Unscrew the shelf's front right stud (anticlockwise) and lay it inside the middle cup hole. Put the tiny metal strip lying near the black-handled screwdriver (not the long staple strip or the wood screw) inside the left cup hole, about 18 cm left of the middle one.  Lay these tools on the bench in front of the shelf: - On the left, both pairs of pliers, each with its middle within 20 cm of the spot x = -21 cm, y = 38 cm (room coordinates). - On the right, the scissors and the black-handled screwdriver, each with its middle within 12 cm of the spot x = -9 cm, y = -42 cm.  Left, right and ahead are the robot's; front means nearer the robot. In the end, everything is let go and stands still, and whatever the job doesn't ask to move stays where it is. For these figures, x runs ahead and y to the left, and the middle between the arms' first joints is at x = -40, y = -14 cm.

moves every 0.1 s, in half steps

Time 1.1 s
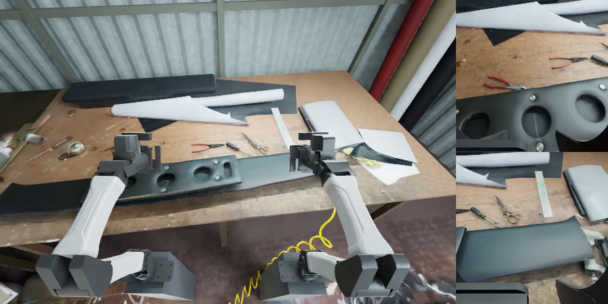C551 R574663364500566575600498502073 L423663363499567574600502500073

R493500526504500500482 L522512497492510502482
R486500551510500500482 L546522496484522503482
R466520593510496502466 L594542498472544507469
R450546626506492502482 L636568498458560510487
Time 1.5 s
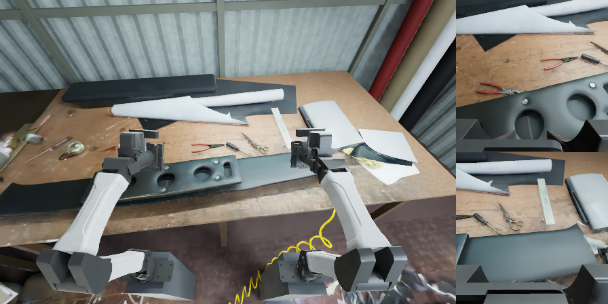C551 R571663372498563578600497505034 L431662366507568573599504488036

R437572647500492502481 L662596493443574516485
R433580653498492502500 L669606483437578521506
R433576655498492504500 L661602479437578529500
R433572655500492504500 L653596475440578533500
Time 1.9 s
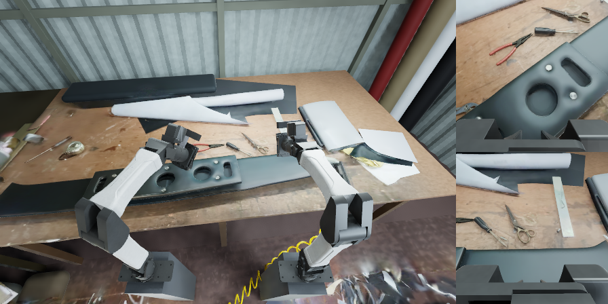C551 R560676395493565575599498512026 L461673370525584549585505448029

R435574651500492504500 L643586476448572536500
R432582645496492504500 L631582478452568536500
R436592629492492504500 L597568482465550528500
R441602616488492501500 L567556485473536521500
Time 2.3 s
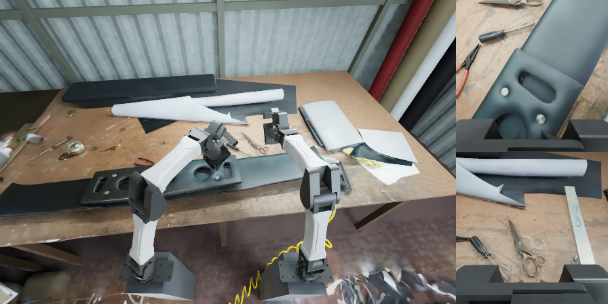C551 R552684418489564576599498516026 L486681374527591531565506424029

R457610576484494501500 L519542475477520517500
R470618545480496501500 L495532474479510513500
R484612503476498499500 L483532471481506513500
R489600485476498499500 L483534473481504511500
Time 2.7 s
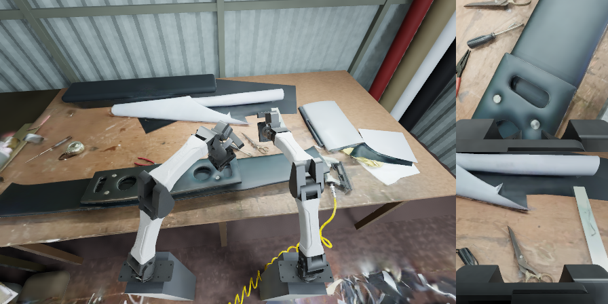C551 R547695432488564576598498517026 L490682373527593527559506419029

R491578480478498499500 L485534475481504511500
R491564480482498501500 L487534477482502509500
R491562480482498501500 L489530479484502509500
R491562480482498501500 L493522486490502506500
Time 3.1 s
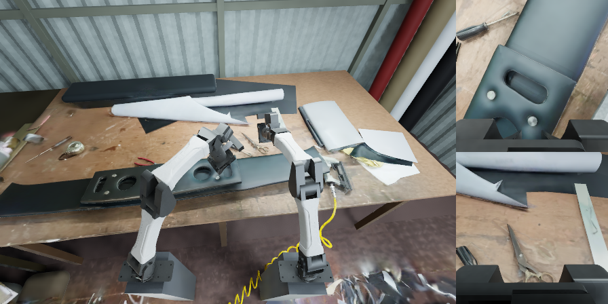C551 R547696431488565575598498517026 L489686371523595520557504418029

R491562480482498501500 L494510492
R491562480482498501500 L498500498
R491556480482498501500
R491544482486498501500
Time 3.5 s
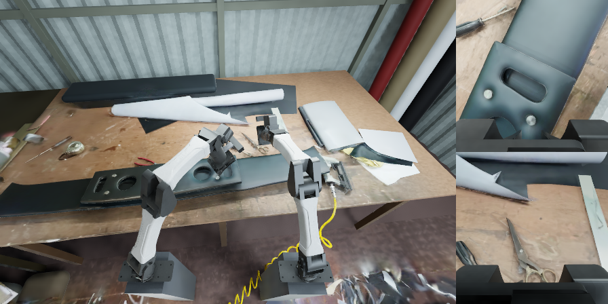C551 R547701431488568572598498517026 L489686370523596519557503418029

R493522486492498502500
R496504494
hold
R502496498 L502494502
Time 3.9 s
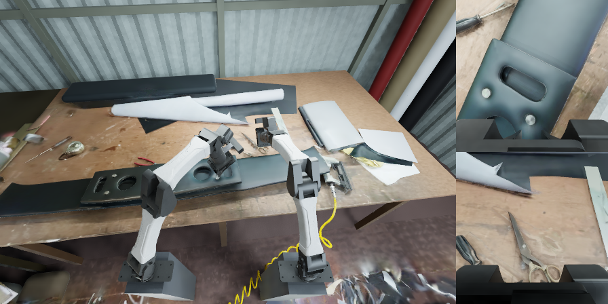C551 R546704429487571569598500518026 L488687369522596518557502418029

R502496498 L502492504
R502494500 L502492504
R502490502 L502492504
R502488504 L502492504
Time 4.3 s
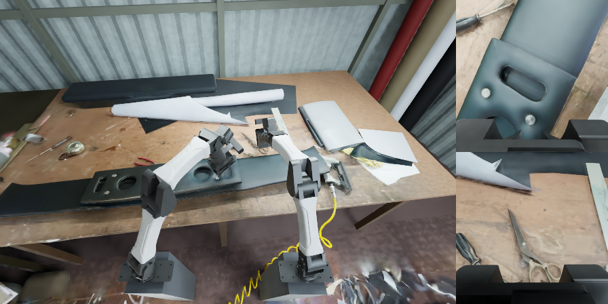C551 R546706428487572569598500518026 L488688369522596518557502418029

R502488504 L502490504
R502486504 L502490504
R502486506 L502492504
R502486506 L502492504
R502484506 L502496504
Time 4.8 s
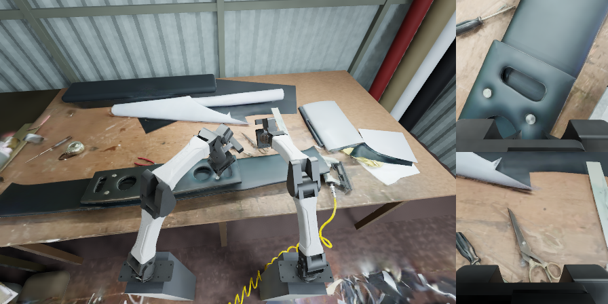C551 R546706428487572568598500518026 L489686370523596519557503418029

R502486506
R500486506
R500486506
R500486504
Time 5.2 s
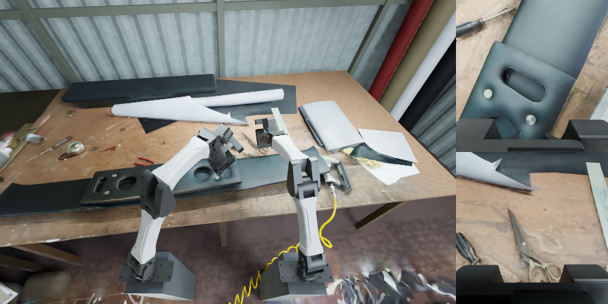C551 R546706428487572569598500518026 L489686370523595519557503418029

R500488504
R500488504
R500490502
R500492502
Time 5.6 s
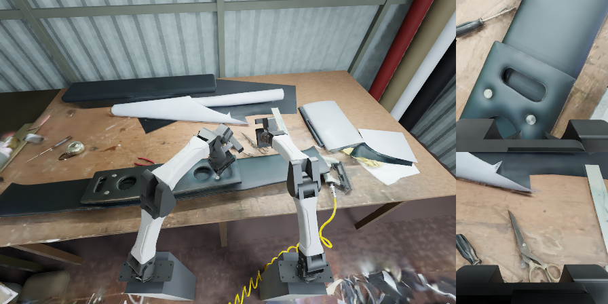C551 R546705428487571569598500518026 L489686370523595519557503418029

R500494502
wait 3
R496506510 L502510504498498502500
R491514518 L504520508496498504500
R487532523498498498500 L504538508492498506500
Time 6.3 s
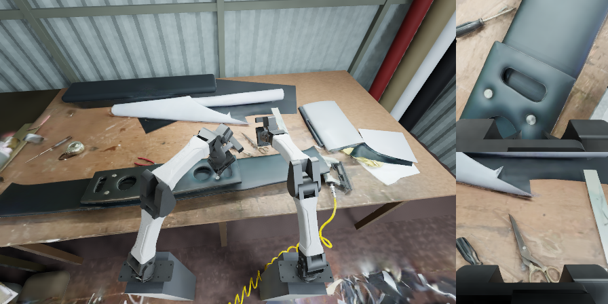C551 R546703429487570571598500518026 L489686370523595519557503418029

R483562523494498498500 L504558508488498507500
R488602507484498495500 L502568504485498511500
R490636492476498495500 L502566502486500509500
R495634484474498495500 L502554502488500507500
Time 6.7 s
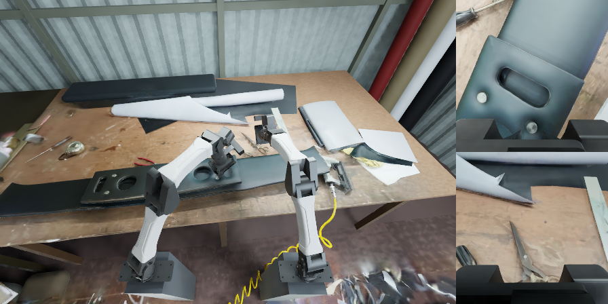C551 R544702434486567573598500519026 L489692371520597515557501418029

R497612484478498495500 L502542502492500508500
R497590486482500495500 L502536502492500506500
R497582486484498495500 L502534502492500506500
R497580486484498495500 L502530502494500506500
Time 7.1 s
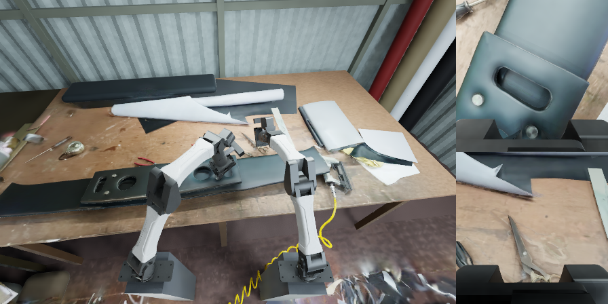C551 R544707433487569571598500519026 L489695371519597513557500418029

R497580486484498495500 L502524500494500504500
R497580486484498495500 L502522500496500504500
R497580486484498495500 L502522500496500504500
R497580488484498495500 L502520500496500504500
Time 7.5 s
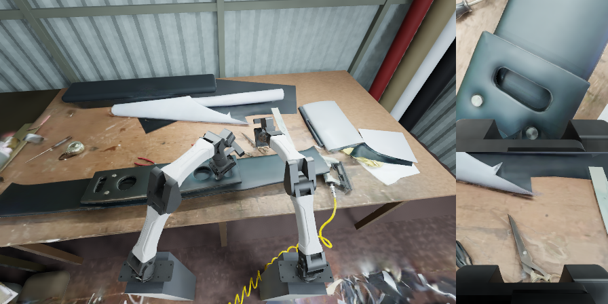C551 R544709433487570570598500519026 L489696371518597513557500418029

R497572488486500495500 L502522500496500504500
R496550490490500498500 L502520500
R500518496 L502514500
R502494500 L500512500
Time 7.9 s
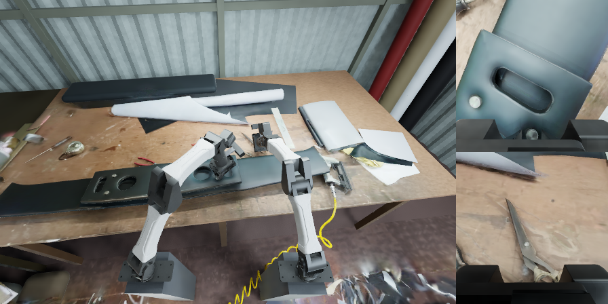C551 R543718431487574566598500520026 L489697371518598512557500418029

R504492500 L500510500
R504492500 L500510500
R504492500 L500510500
R504492500 L500510500
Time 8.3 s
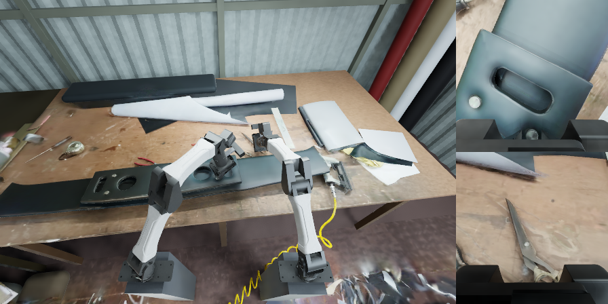C551 R543718431487575565598500520026 L489697371518598512557500418029

R504492500 L500510500
R504492500 L500510500
R504492500 L500510500
R502494500 L500508500
R500492500 L500508500
R500494500 L500508500
R500494500 L500508500
R500494500 L500508500
R500494500 L500508500
R500494500 L500508500
R500494500 L500508500
R500494500 L500508500
R500494500500500500474 L500506500500500500471
R500494500500500500474 L500504500500500500471
R500482504502500500488 L498506502500480500483
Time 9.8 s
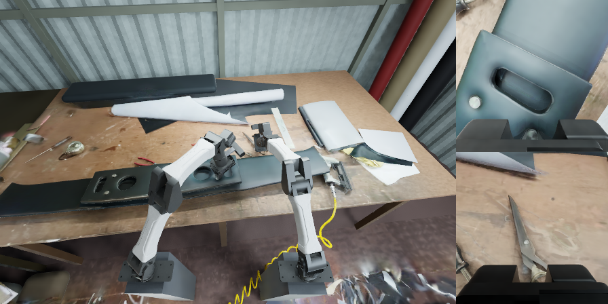C551 R543719431487575565598500520006 L489697371518598512557500418016

R498470508506500500494 L500506500500460500486
R497440512512500503494 L498506500500434500486
R497410516518500505494 L498504498500414500486
R497368516526500505494 L498504498500400500490
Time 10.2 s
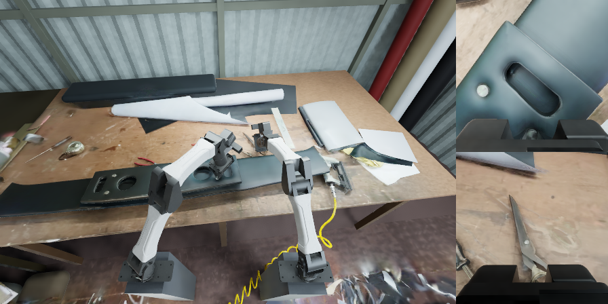C551 R544717429488576564598500520006 L489697371512598517578501437016

R495330520534500507494 L498504496498392500490
R495326520538500508494 L498504496498390500490
R497344514534500507494 L498502494498388498490
R498400510524500505494 L498502492498386498490
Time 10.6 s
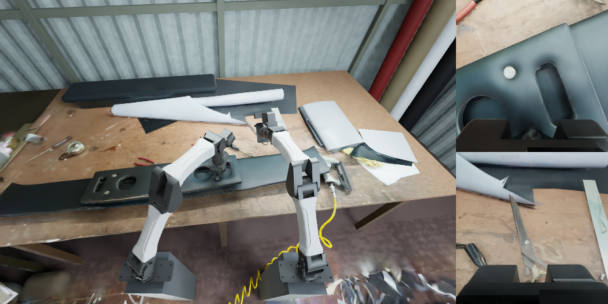C551 R543697431486568572598500520006 L488697372502598521597503476016

R498454508514500503494 L500502492498386498490
R498490508508500502494 L502502492498396498490
R498498508506500500494 L504500494498406498490
R498496510508500500494 L506500496500430498490
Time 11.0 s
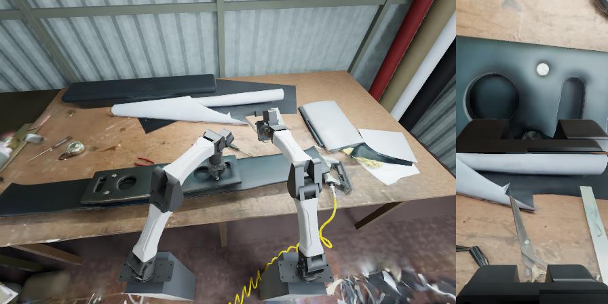C551 R543692430485566574598500520006 L487697371490598520595504529016

R497492512508500502494 L506502500500450498490
R499488512508500502494 L508496500500470496490
R497480516510500502494 L508492500500482496490
R495480516510500502494 L508484500502488496490
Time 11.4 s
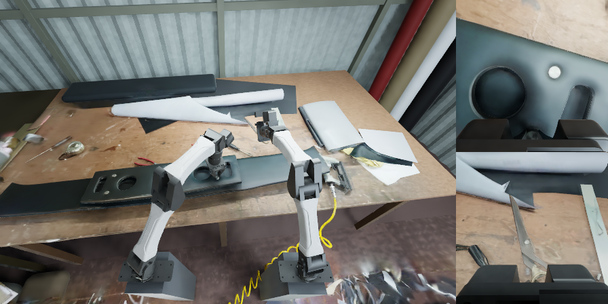C551 R543693430485566574598500520006 L487696371486597518590505542016

R497482512510500502494 L510474500502492496490
R500486508506500500494 L510474500502492494490
R500490504 L508476500502494494490
R500490500 L510476500504494494490
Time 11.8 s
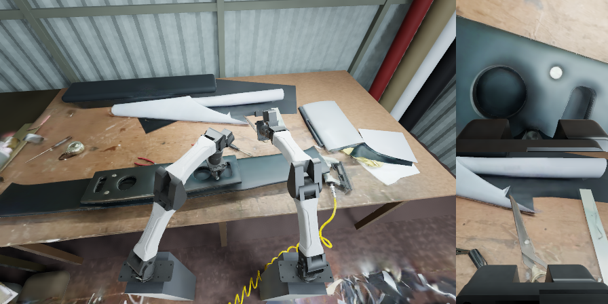C551 R543692432485564576598500520006 L487696371485598516590506544016

R500490500 L510476500504496492490
R500490500 L508476500504496492490
R500492500 L510476500506496492490
R500492500 L508476500506496494490
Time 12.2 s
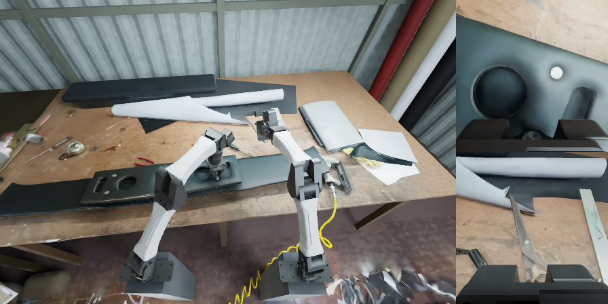C551 R543692432485564576598500520006 L487696371485598516589507545016

R500492500 L508478502506498494490
R500492500 L508478502506498494490
R500492500 L508478502506500494490
R500492500 L506478502506500494490
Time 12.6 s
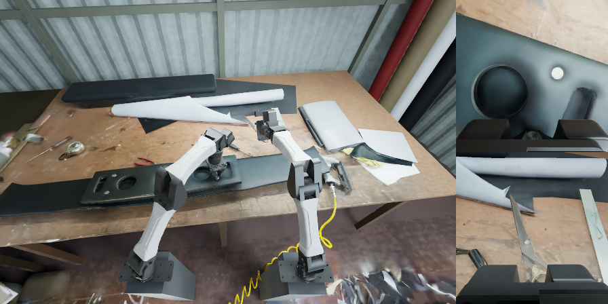C551 R543692432485564576598500520006 L487696371485597516589506546016

R500492500 L506480502504500494490
R500494500 L506484502504502494490
R500496498 L502494498
L498504496
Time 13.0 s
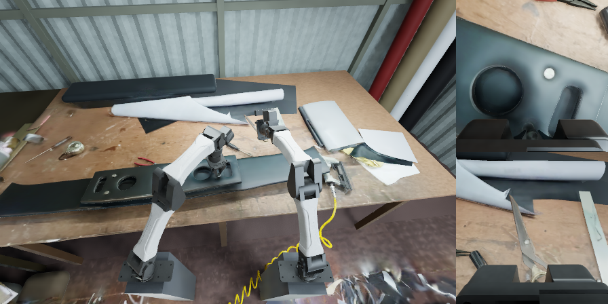C551 R543691432485563576598500520006 L488692373489597520588500547016

L492510492496502506490
R502504496 L490512492494502506490
R500506496 L490512492494502506490
R500506496 L490512492494502506490
R500506498 L490512492494502506490
R502504498 L490512492494502506490
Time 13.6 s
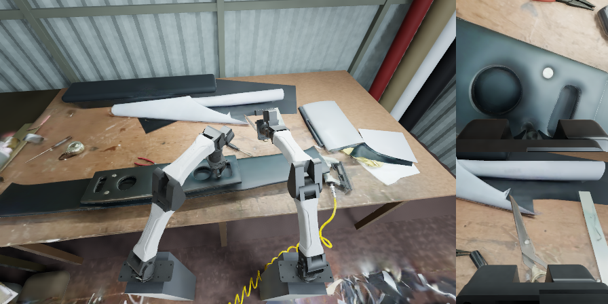C551 R543691432485563576598500520006 L489692373489597521589500546016

R500504498 L492510492494502506490
L492510492494500506490
L494510494496500504490
L498510498
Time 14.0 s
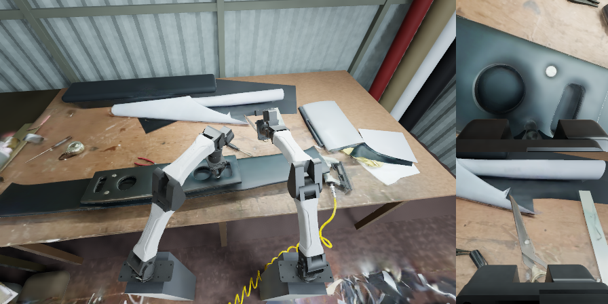C551 R543691432485563576598500520006 L488692371488597519589502546016

L500510500
L500510500
R505494480498486496494 L500502502
R510486460494474490494 L502496504502500498490
R527462421493456480494 L495480514510506494490
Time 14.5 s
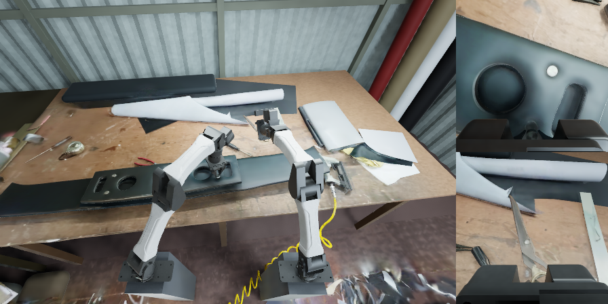C551 R544688429483564575597496525006 L488693371488598518589503545016

R545444392493442476494 L489462524518512491490
R566448367495432470494 L445450524524520491490
R578460357497426468494 L411430528534526489490
R579492345498420464494 L363430530536530490490
